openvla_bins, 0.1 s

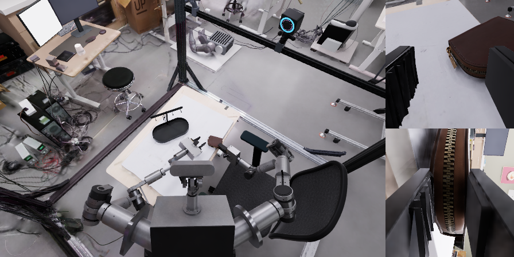R 205 132 1485, -68 -51 53, -11 -65 -76, 19. L 61 93 1440, 64 -35 68, 67 69 -28, 48. Camera 1348, 1 -53 -84

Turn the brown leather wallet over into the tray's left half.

125 121 122 119 135 123 0 127 128 128 128 128 128 170
